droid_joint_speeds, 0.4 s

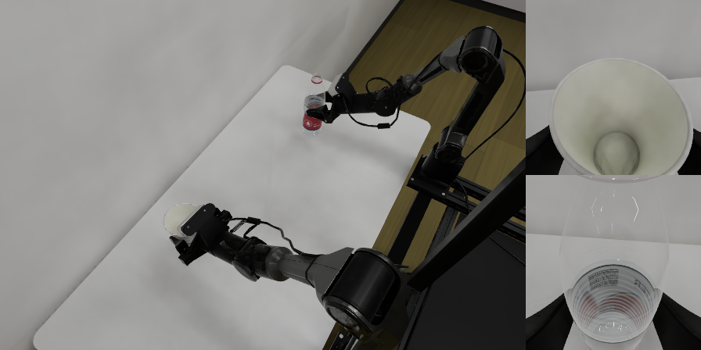R joints 4 94 -28 0 -34 -2, 391 -275 142, 89 9 -46, 10 -99 0, 64. L joints -4 94 -43 0 -19 0, 443 269 176, 87 -9 -48, -10 -100 0, 78. Camera 103 502 935, 30 -49 -82, -85 -53 1

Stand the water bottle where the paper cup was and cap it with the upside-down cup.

[-0.01, 0.01, 0.00, -0.02, -0.02, 0.02, 0.50, 0.00, 0.01, -0.01, 0.00, 0.01, 0.00, 0.23]
